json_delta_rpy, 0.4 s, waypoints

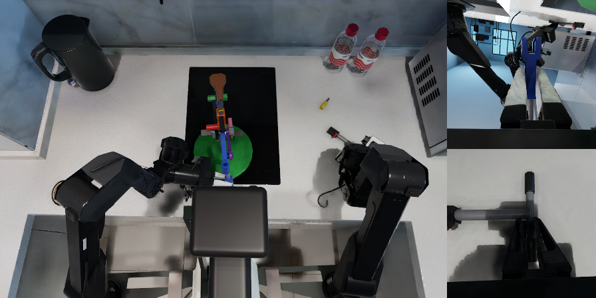R 352 -448 10, 60 -48 -64, -64 -76 -3, 8. L 261 -29 99, -11 -95 -29, 99 -7 -13, 6. Camera 74 -20 929, 32 0 -95, -4 -100 -1

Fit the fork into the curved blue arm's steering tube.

{"right": {"position": {"x": -1.6, "y": 1.2, "z": -1.8}, "rotation": {"roll": 0.1, "pitch": 0.4, "yaw": 0.1}, "grip": 0.00}, "left": {"position": {"x": 4.7, "y": -1.2, "z": 5.4}, "rotation": {"roll": -0.1, "pitch": -0.8, "yaw": 0.4}, "grip": 0.00}}
